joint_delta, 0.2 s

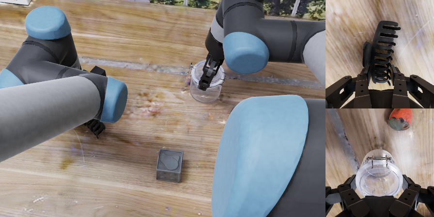R joints -176 -52 81 -123 -80 107, 702 -23 78, 4 17 -98, -97 23 0, 79. L joints -190 -65 109 -135 -90 104, 577 286 36, 1 0 -100, -92 40 -1, 34. Camera 97 3 796, 56 8 -83, 14 -99 0

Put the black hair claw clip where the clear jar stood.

R502502502495498502460 L501507502493500501466
